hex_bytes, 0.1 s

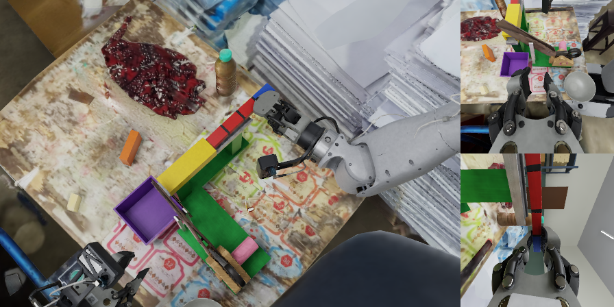R 60 856 405, -81 0 59, 0 -100 0, 15. L -166 821 69, 57 53 62, 73 1 -68, 24. Camera 998, 0 95 32, 100 0 0

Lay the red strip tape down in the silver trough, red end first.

7FC7DA7FB800800800FFF800800800800800800CAF
